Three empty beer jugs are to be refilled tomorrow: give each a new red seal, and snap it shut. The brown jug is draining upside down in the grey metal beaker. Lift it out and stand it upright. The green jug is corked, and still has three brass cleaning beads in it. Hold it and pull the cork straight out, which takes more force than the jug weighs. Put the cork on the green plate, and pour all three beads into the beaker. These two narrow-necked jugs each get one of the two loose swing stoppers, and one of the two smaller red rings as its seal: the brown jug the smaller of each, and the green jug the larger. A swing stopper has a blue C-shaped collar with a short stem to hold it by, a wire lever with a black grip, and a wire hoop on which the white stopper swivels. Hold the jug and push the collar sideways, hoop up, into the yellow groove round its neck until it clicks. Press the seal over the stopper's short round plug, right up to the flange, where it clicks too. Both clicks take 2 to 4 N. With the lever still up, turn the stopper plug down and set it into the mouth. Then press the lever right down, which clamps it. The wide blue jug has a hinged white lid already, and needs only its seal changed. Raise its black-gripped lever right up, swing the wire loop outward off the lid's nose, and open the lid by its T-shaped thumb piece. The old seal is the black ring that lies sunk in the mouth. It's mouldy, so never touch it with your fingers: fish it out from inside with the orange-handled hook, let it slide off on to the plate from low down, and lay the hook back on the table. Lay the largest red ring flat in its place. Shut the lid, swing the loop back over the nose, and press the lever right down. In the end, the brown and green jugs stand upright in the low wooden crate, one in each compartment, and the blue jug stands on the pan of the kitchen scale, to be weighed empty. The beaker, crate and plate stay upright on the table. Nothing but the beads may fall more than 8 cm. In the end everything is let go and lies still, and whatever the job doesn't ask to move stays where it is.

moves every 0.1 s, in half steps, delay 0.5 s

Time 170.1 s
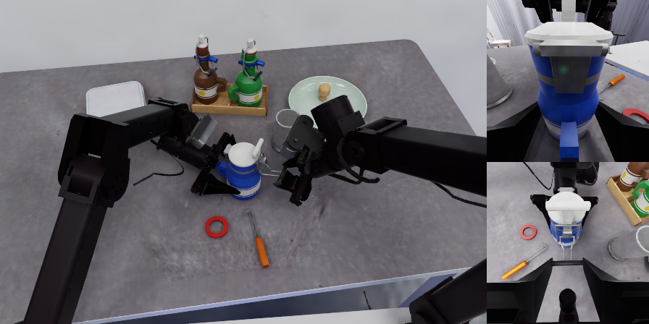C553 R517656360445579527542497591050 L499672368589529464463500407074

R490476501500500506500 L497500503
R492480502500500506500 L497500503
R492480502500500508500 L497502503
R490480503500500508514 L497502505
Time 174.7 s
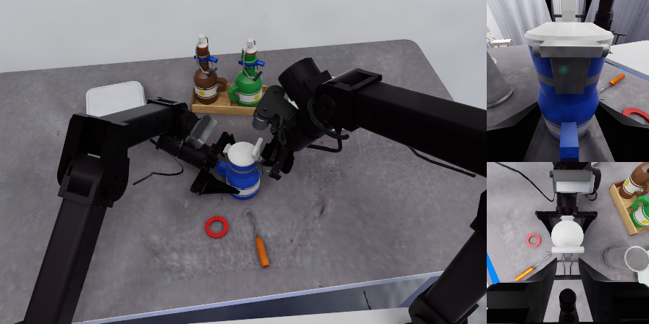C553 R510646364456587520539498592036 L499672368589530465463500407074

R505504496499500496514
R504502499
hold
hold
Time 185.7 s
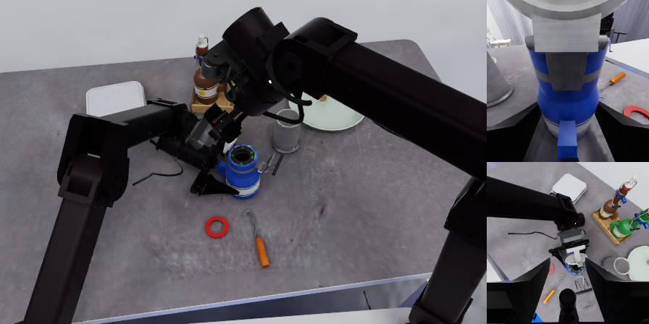C553 R492623368454583531555499583059 L499673368589530465463501407074

R493500498
R493502498
R495502497
R497502497
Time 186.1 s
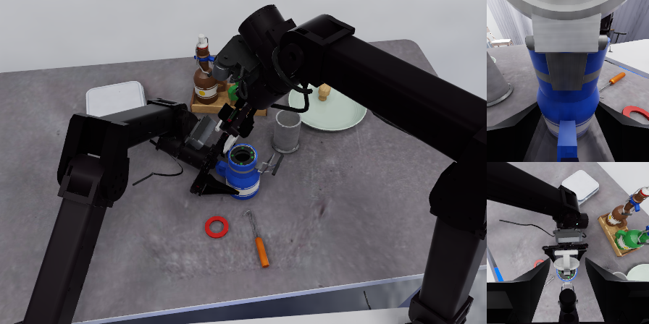C553 R492626372449582526543499590059 L499673368589530465463500407074

hold
hold
hold
hold
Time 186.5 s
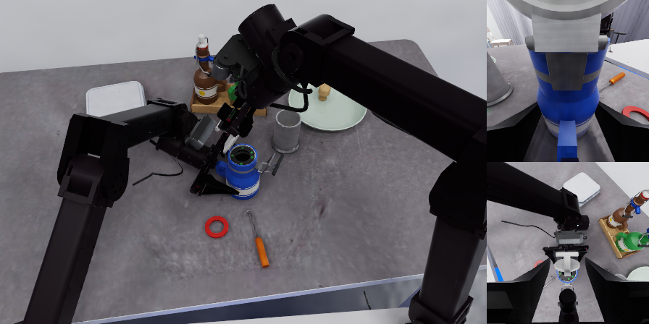C553 R491626372448581525542500591059 L499673368589530465463500407074

R497506503498496499500
R493512504498494499500
R491516505
R489516505500496500500
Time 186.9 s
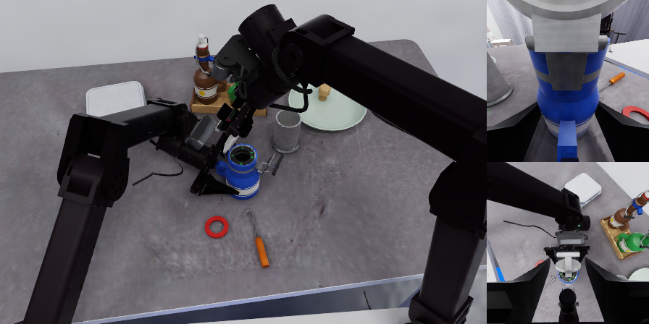C553 R491626371447581524542500591059 L499673368589530465463500407074

R487512506
R488512503
R494506500500500500480
R496502499500500500480
R498500499500500500489
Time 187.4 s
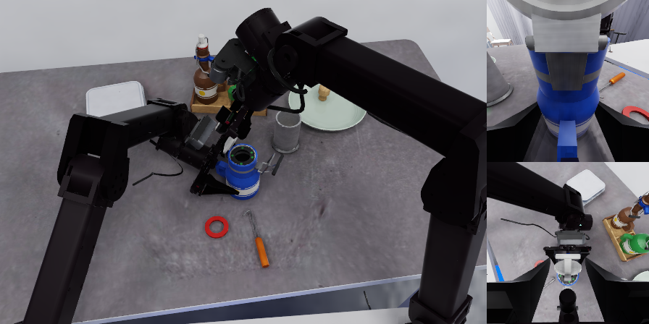C553 R490629372447582522539501592059 L499673368589530465463500407074

R500500500500500500495
R500500500500500500495
R498500499500500500495
R492500502500500500505
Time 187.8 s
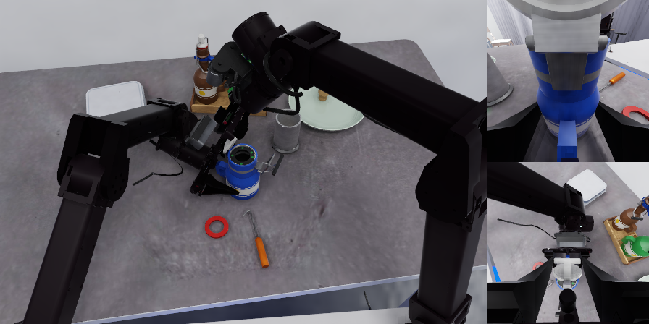C553 R488631373447582521539501592044 L499673368589530465463500407074

R487502504
R474506510499500496500
R465510514498500494500
R461518515498500492500
R465522514498500492500
R470522511500498492500
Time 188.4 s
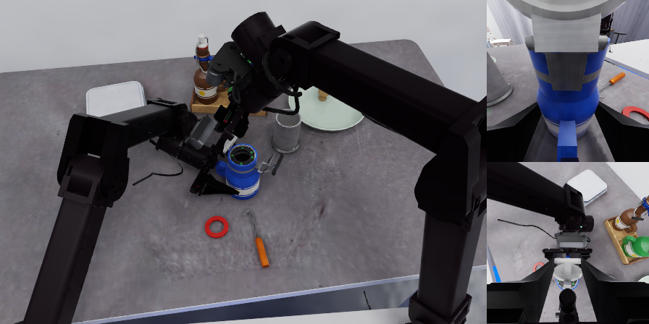C553 R488631373447582521539501592044 L498673368589530465463500407074

R477522507500498492500
R488514503
R496506499
R499502498499498498516
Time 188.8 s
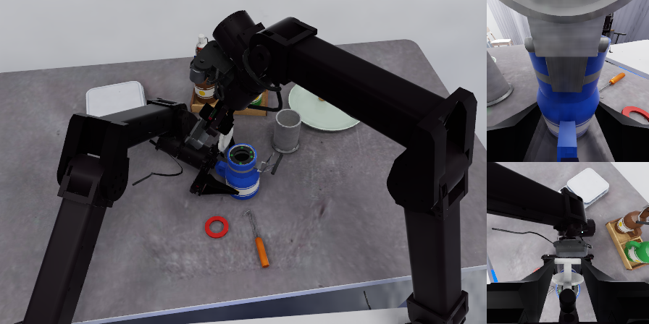C553 R480634376450584520540502592044 L498673368589530465463500407074

R499504498499498498516
R499502498500498500510
hold
hold
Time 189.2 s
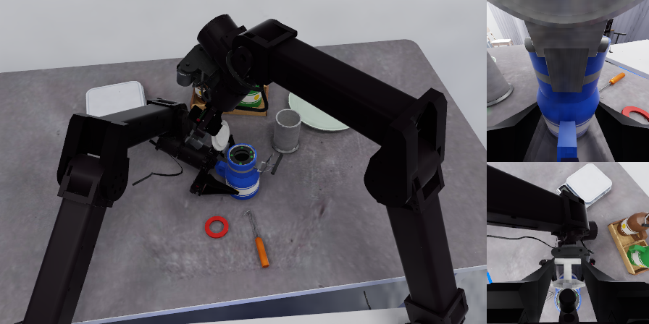C553 R478636378452586519540502592044 L498673368589530465463500407074

hold
hold
hold
hold
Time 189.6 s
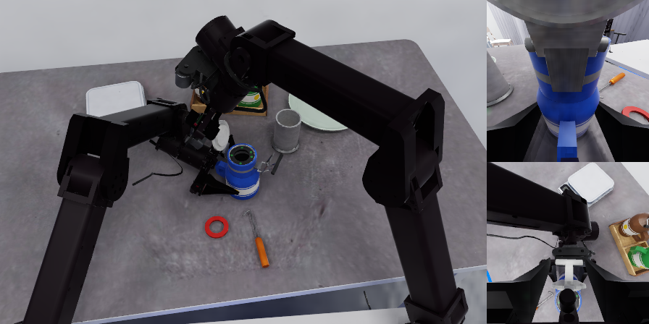C553 R477637377452586519538501592059 L498673368589530465463500407074

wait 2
R501490498
R503484497
R507462494
R509444493
R515434487500508500500
R519438480498516499500
R528454461497530497500
R535462446500540500500
R539480435502546501500
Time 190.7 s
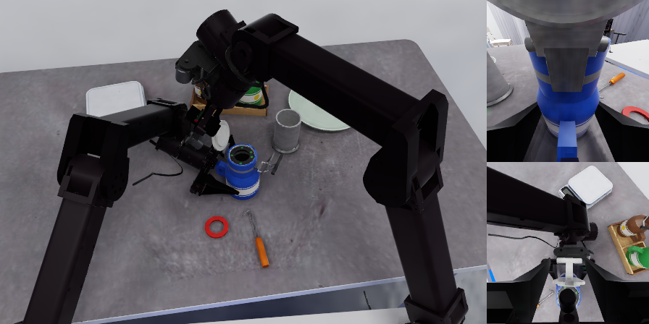C553 R478629377451585520538501592059 L499673368589530465463500407074

R541492432503548503500
R551502423505552503500
R555504416505558503500
R554528414506558505473
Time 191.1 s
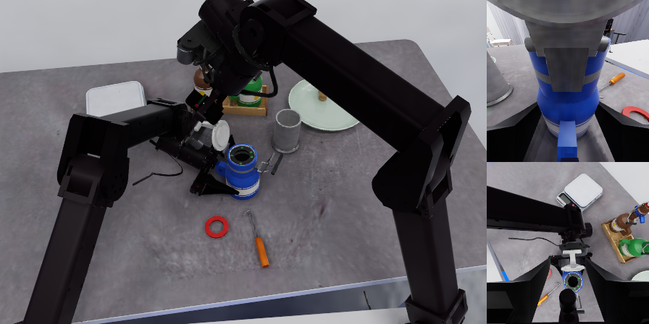C553 R483620369455585526551501586059 L499673368589530465463500407074

R556552419506558505473
R546582437505548503484
R534596453506542505500
R525606466506534505500
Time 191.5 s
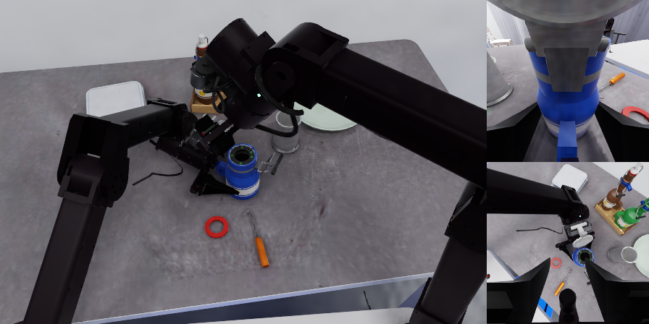C553 R491620352464585539573500568059 L499673368589530465463500407074

R522608469506530507500
R521608471508528506500
R518606470508526506500
R516592477507524504500
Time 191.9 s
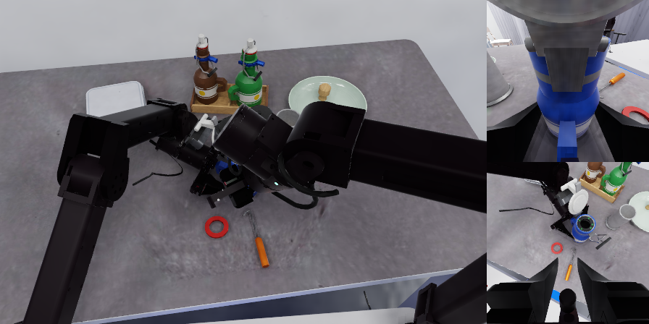C553 R501636336476585548589499546032 L499673368589530465463500407074

R515580481507522504500
R510552491507516504500
R507532496507512502500
R504510505507508502500
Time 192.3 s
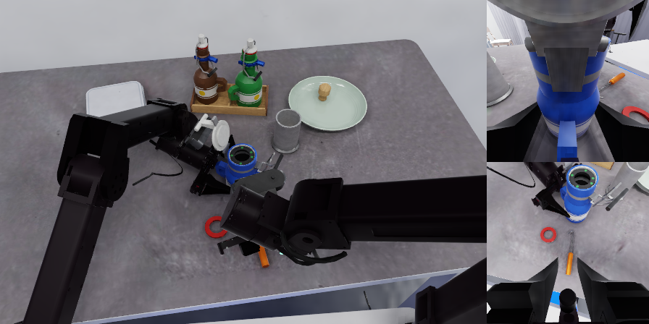C553 R505659328483584551595499532032 L499673368589530465463500407074

R506502507506506500500
R507496509506504498500
R507496509506504498500
R506496507506504498500
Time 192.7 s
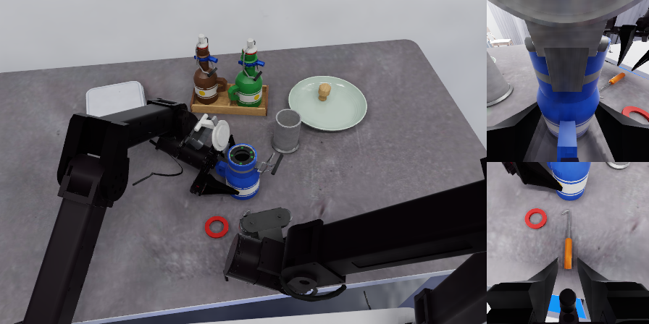C553 R507672324486584553597501524032 L499673368589530465463500407074

R506496507506504498500
R506498505
R505498503
hold
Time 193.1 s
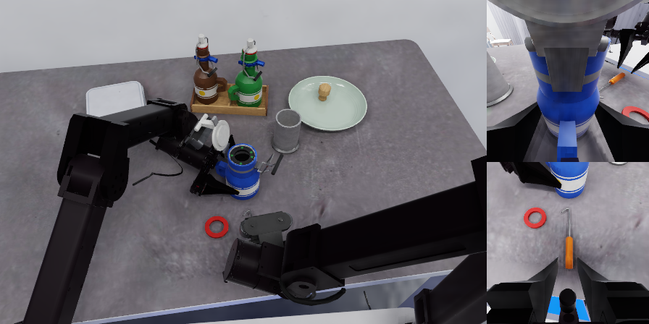C553 R507673324486583553597502523032 L499673368589530465463500407074

hold
hold
hold
R499508498
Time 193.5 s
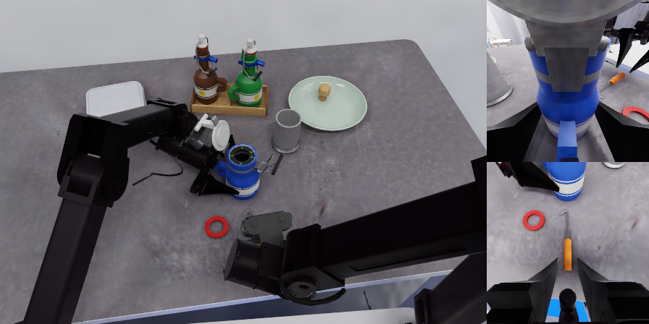C553 R508672325487582555598501522032 L499673368589530465463500407074

R498516499501498498500
R495528504
R493532510
R494526514
R493516512
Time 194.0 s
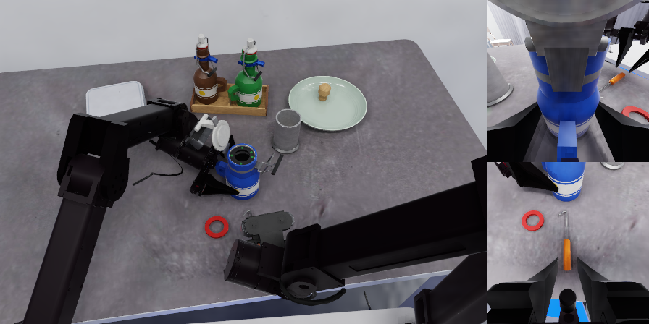C553 R508672325488582556598500521032 L499673368589530465463500407074

R493508506498498501468
R496504501498498501468
R498502499498498501483
R496502499498500501487
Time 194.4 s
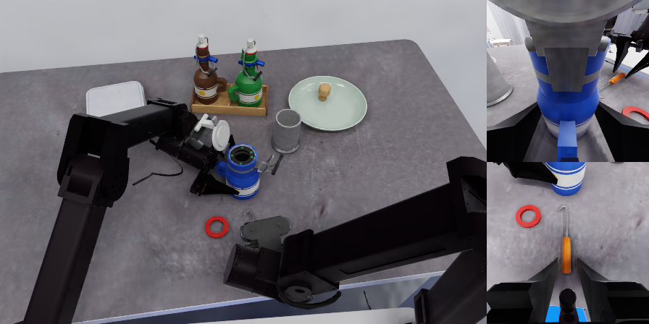C553 R508678326489582556598499521032 L499673368589530465463500407074

R496502499498500501487
R498502499498500501487
hold
hold
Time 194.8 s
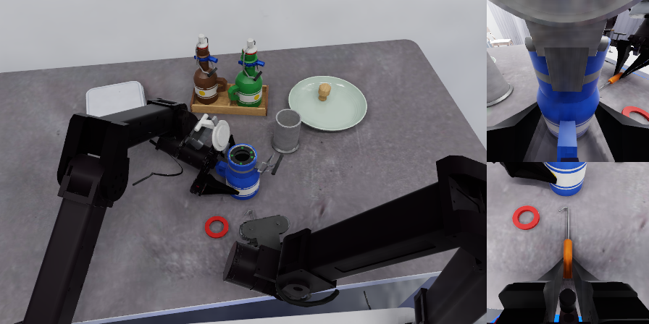C553 R507678327489582556598499522014 L499673368589530465463500407074

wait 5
R499494498
R499484498
R501458498499496498490
R506432500505494496490
R520400498511482488490
R538382493514470477490
R550368494518460470490
R556366492519458465490
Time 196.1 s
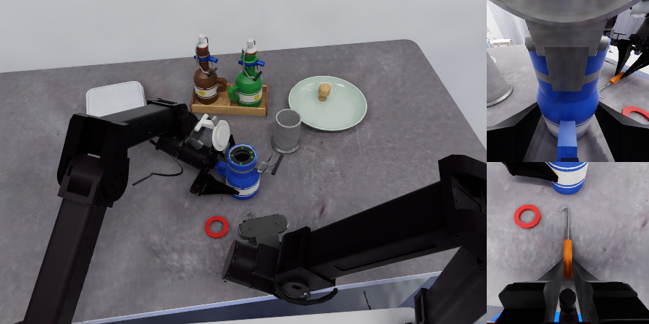C553 R507676326488583554597499522014 L499673368589530465463500407074

R556368492519456465490
R556368492519456465490
R556372499523448456490
R552376506527438449490
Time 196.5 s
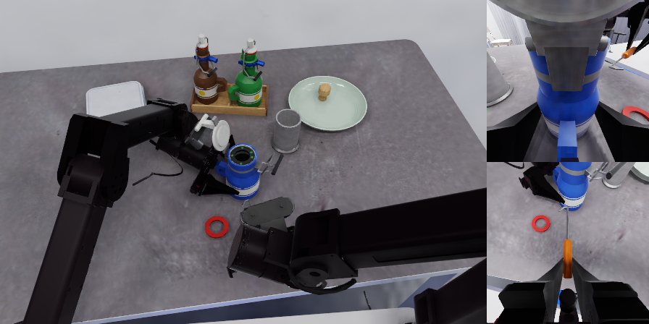C553 R510659324485582555593494535014 L499673368589530465463500407074

R541402519531430441490
R529424529534426436490
R517450537533426434490
R508462541533426434490
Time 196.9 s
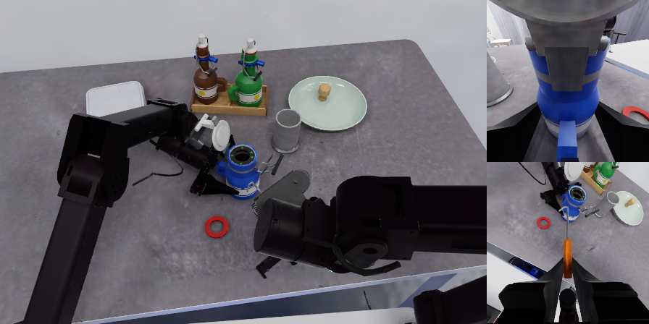C553 R519631321484580557573471562014 L499673368589530465463500407074

R498474544534428436490
R490480546532430439490
R485486550532430439490
R483490551532432439490
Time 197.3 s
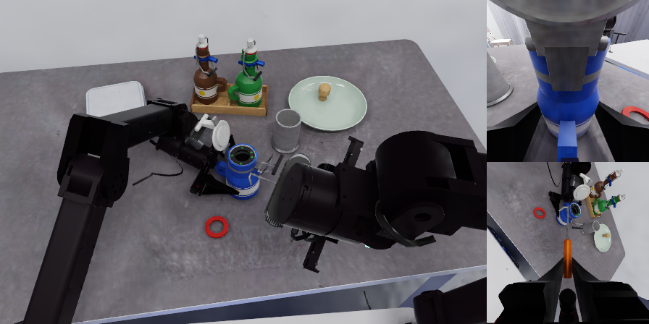C553 R524616325485577563524441577014 L499673368589530465463500407074

R476488555532434439490
R470486561530434439490
R456488571530436437490
R445490576531436435490
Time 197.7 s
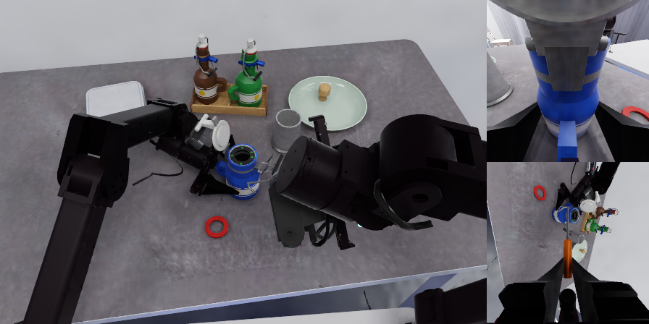C553 R522614333485572568465432564014 L499673368589530465463500407074

R425488588531438435490
R416482597533440434490
R420486592531448441490
R431488580528454446490
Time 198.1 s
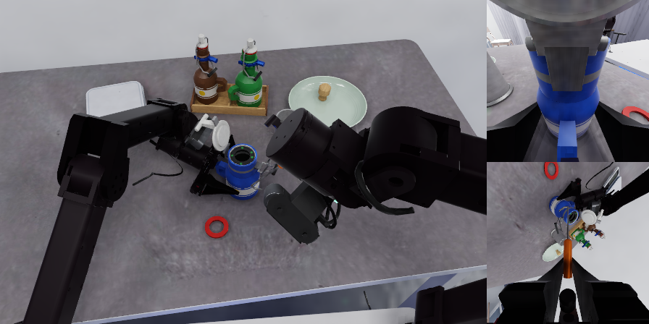C553 R517614344483567573421447530014 L499673368589530465463500407074

R455504553519470465490
R475522530513482480490
R491528511507492490490
R497528505505498496490
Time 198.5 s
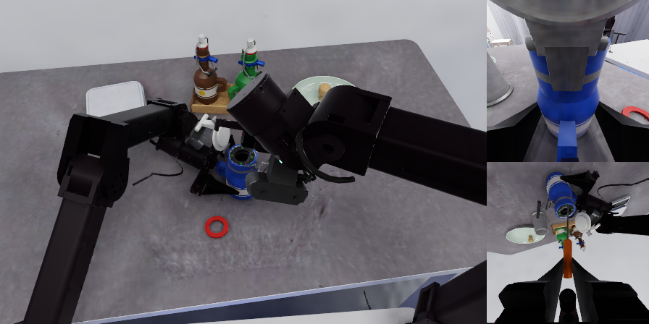C553 R502614361481561577402482490014 L499673368589530465463500407074

R499512504
hold
R501492502
R502494501
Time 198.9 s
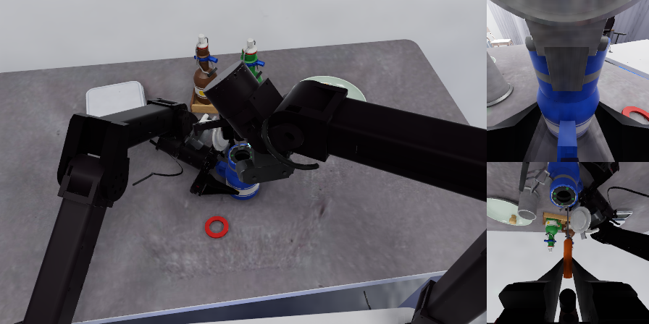C553 R496617368479559578403498476014 L499673368589530465463500407074

R502494501
R502496501
R502496501
hold
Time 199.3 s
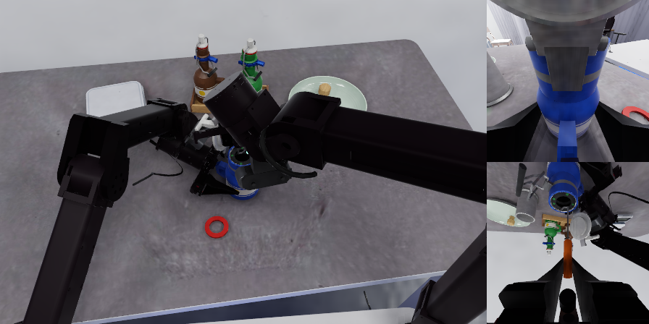C553 R495621368479558578403499475014 L499673368589530465463500407074

hold
hold
R501504502
R499510502
R497520503
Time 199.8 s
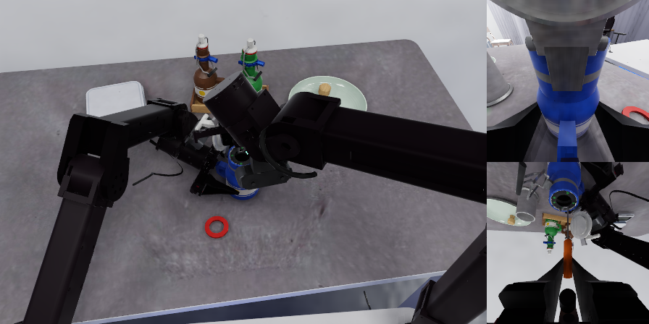C553 R495620368479558579403499475014 L499673368589530465463500407074

R497528503
R499534502
R499538502
R504528505
R510516507
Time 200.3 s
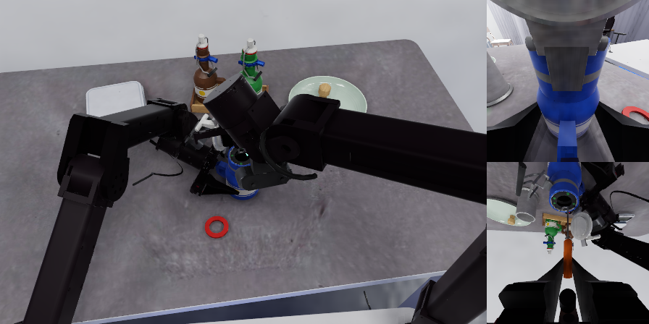C553 R495622368479557579403499475014 L499673368589530465463500407074

R515504508
R514498504
R507492502
R502490501
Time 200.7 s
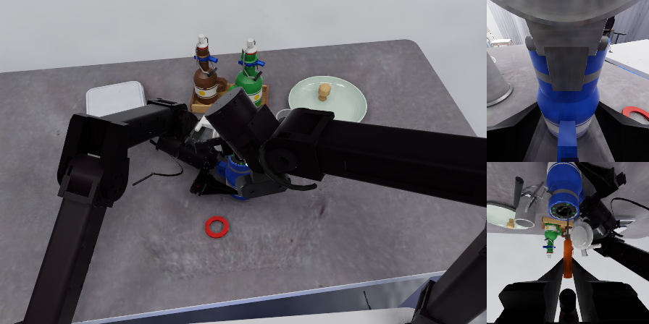C553 R496628368480557579403500476014 L499673368589530465463500407074

R502488501
R502484501
R502484501
R502484501
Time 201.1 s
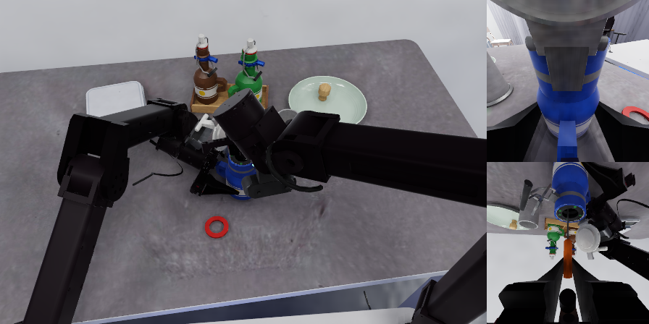C553 R498628370480557580403500476014 L499673368589530465463500407074

R504484501
R507484502
R505484503
R502482501
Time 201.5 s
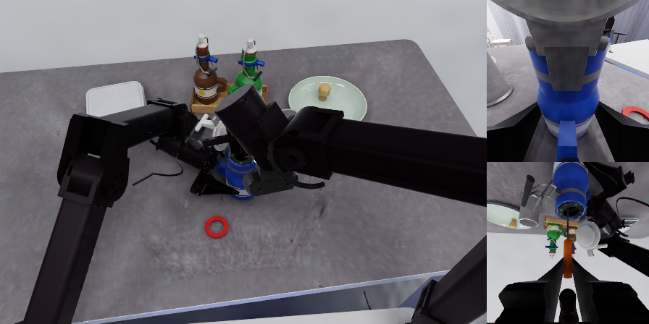C553 R499626370480557579403500476014 L499673368589530465463500407074

R500480500
R500478500
R495476497501498496490
R488476495502498491490
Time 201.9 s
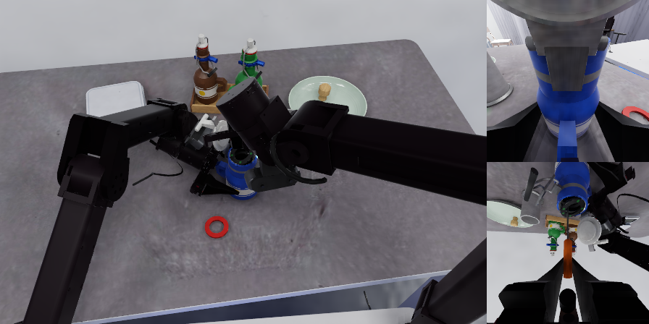C553 R500623370480557580403500476014 L499673368589530465463500407074

R482474495502500485490
R480478495501500483490
R479472493502500479490
R479466492504502476490
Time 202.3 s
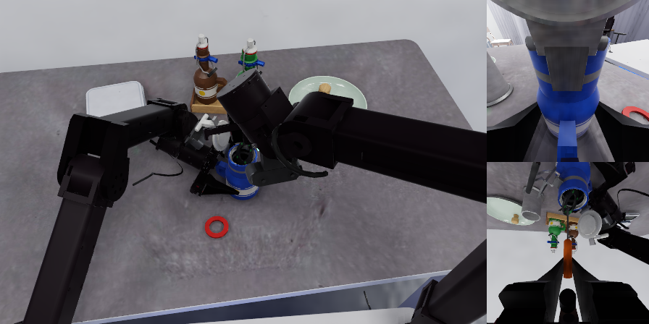C553 R499619370480557580403500476014 L499673368589530465463500407074

R486470494502502479490
R494476495501502481490
R502490499501502487490
R502500499500500494490
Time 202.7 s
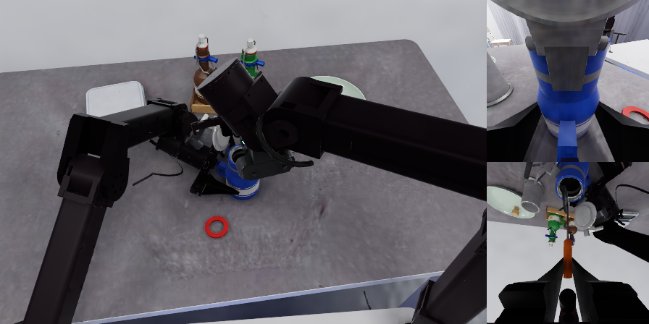C553 R495613369484556581404509475014 L499673368589530465463500407074

R502504501
R501504502
R500504500
R501504502
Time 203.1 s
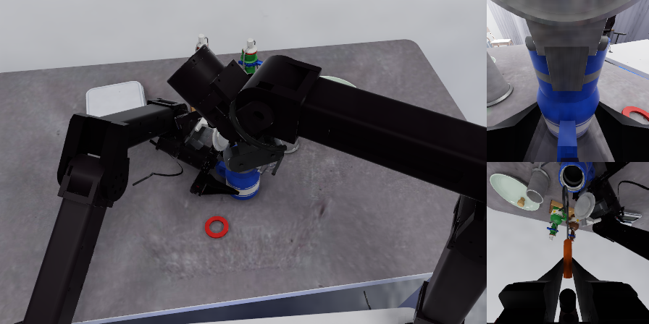C553 R492607368490556582405519476014 L499673368589530465463500407074

R501504502
R500504500
hold
hold
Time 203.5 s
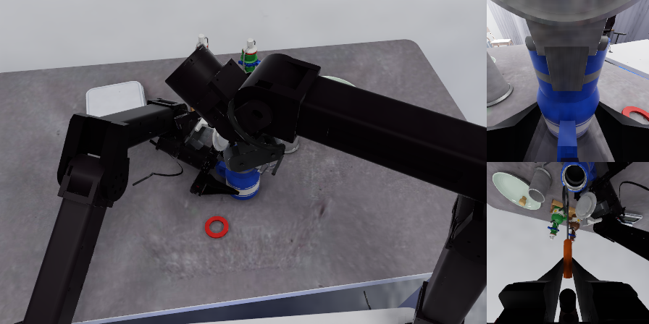C553 R492607368491556582405520476014 L499673368589530465463500407074

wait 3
R508500506498504499490
R514498513498506499490
R532498532496510501490
R542498546495514504490
R555498561493514504490
R559500568493510504490
R565500573493508504490
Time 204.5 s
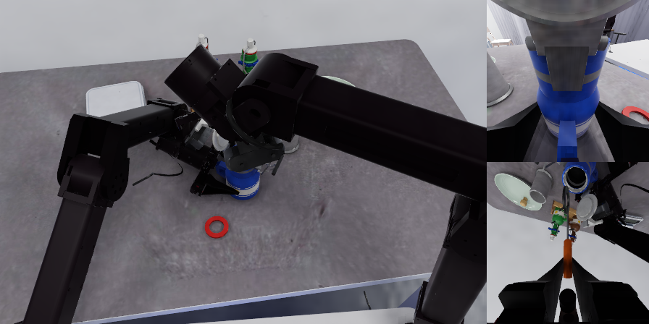C553 R493608369493557582405521477014 L499673368589530465463500407074

R560498572493508504490
R558498573493508504490
R560502572493508504490
R560510572492508502490
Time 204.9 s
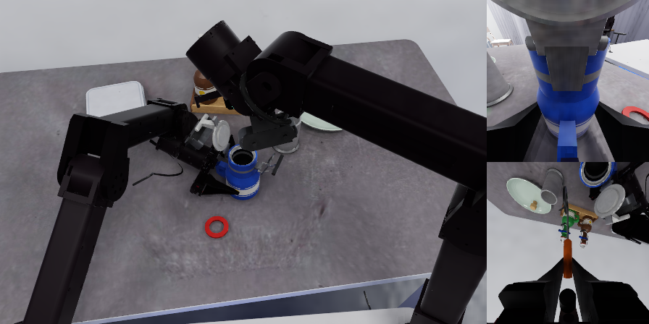C553 R504607380501560580403520486014 L499673368589530465463500407074

R560516570494508502490
R557528569495506504490
R555532569495506504490
R551540569495506506490
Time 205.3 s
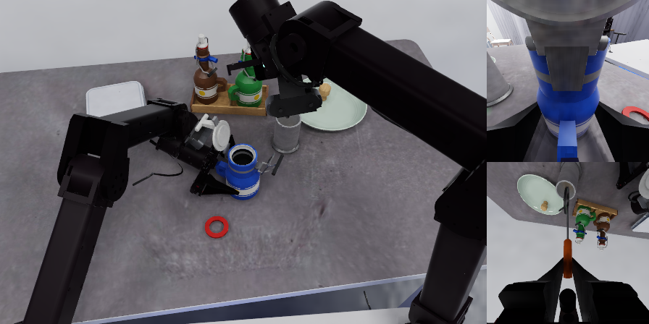C553 R517607395506563577402517493014 L499673368589530465463500407074

R546548566497506505490
R543556563497506505490
R542562561497506503490
R541564555497504505490
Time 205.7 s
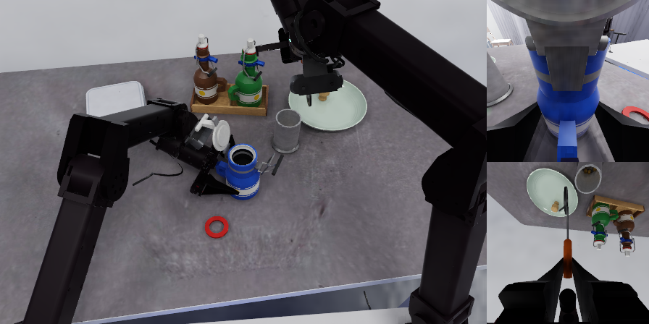C553 R530612409511567574401517500014 L499673368589530465463500407074

R540562551497504505490
R529546537499504511490
R521536523500502515490
R514526513504502520490
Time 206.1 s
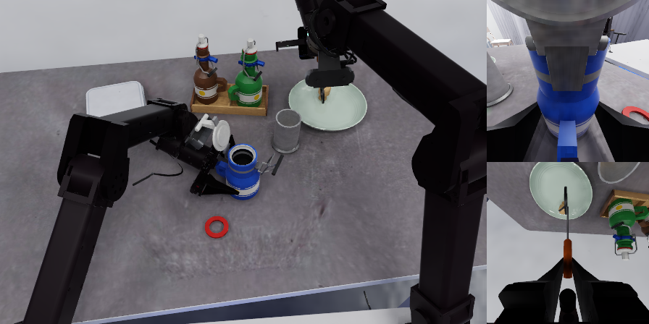C553 R540623421515569571401515506014 L499673368589530465463500407074

R515524508505502526490
R516518504506502529490
R516512504506504529490
R516512504507504531490
